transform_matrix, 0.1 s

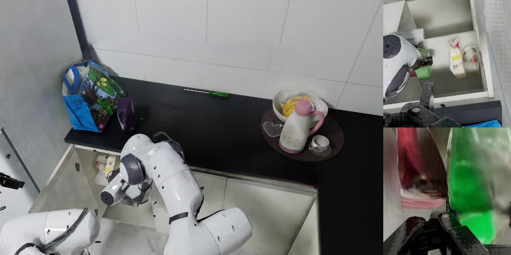R 603 148 -302, 81 -18 -56, 21 98 -1, 48. L 206 451 166, 44 -17 -88, 34 94 -1, 88. Camera -384 -193 1058, 70 5 -71, 6 -100 0
right matrix: -0.545 0.214 0.811 0.603 0.111 0.977 -0.184 0.148 -0.831 -0.010 -0.556 -0.302; gripper: 0.048
left matrix: -0.830 0.339 0.442 0.206 0.296 0.941 -0.165 0.451 -0.472 -0.006 -0.882 0.166; gripper: 0.088

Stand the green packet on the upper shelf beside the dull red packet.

right matrix: -0.553 0.218 0.804 0.600 0.111 0.976 -0.188 0.140 -0.826 -0.015 -0.564 -0.310; gripper: 0.010
left matrix: -0.831 0.339 0.441 0.206 0.296 0.941 -0.165 0.451 -0.471 -0.006 -0.882 0.166
